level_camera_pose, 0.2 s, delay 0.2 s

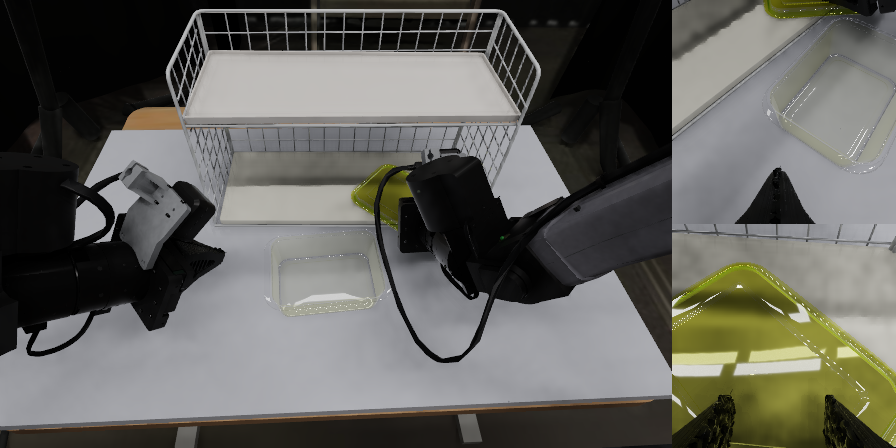R 134 435 377, -7 57 82, 100 0 9, 46. L -128 365 240, 60 58 55, 68 0 -74, 0. Camera 464, 2 78 63, 100 -2 0
R534609344493557582600500509046 L468591310560558555568500426000

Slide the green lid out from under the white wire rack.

R532605343489553584599500513046
